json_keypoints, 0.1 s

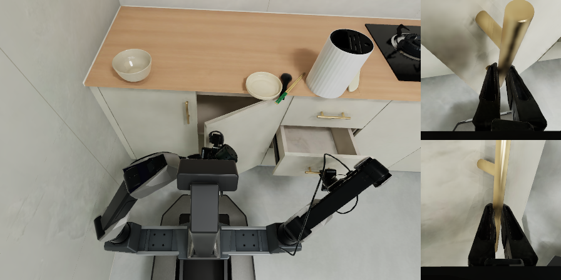R 285 -563 -148, 78 -2 -63, -63 0 -78, 10. L 310 -50 45, 83 -15 -54, -18 -98 1, 10. Camera -165 0 836, 54 -2 -84, 0 -100 3
{"right": {"points": [191.3, -560.7, -72.5, 294.2, -563.1, -136.0, 275.1, -563.1, -159.7]}, "left": {"points": [209.9, -31.7, 109.1, 307.0, -65.1, 45.0, 312.3, -35.3, 44.7]}}

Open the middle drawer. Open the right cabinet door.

{"right": {"points": [139.6, -557.2, -72.3, 238.5, -560.4, -141.0, 225.8, -559.9, -156.4]}, "left": {"points": [176.6, -56.1, 112.2, 273.2, -84.4, 46.1, 276.9, -64.7, 46.0]}}
